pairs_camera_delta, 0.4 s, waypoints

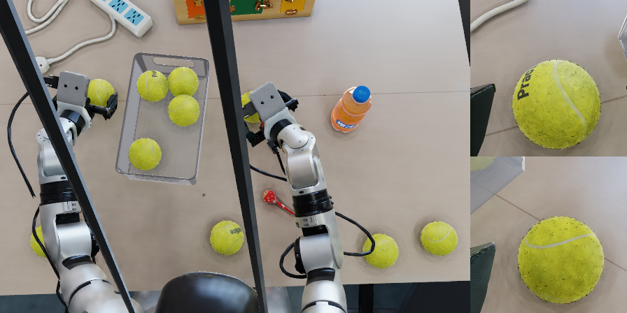R 41 -102 919, -42 -54 73, 84 -53 9, 82. L -283 -131 931, 16 -63 76, 97 22 -3, 82. Camera 932, 0 -26 -97

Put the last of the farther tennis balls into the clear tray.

R: position x=-5 y=-2 z=+42 rotation rx=-0.1 ry=+0.2 rz=+0.1 grip=-4 | L: position x=-2 y=-1 z=+35 rotation rx=-0.1 ry=-0.7 rz=+0.3 grip=-3
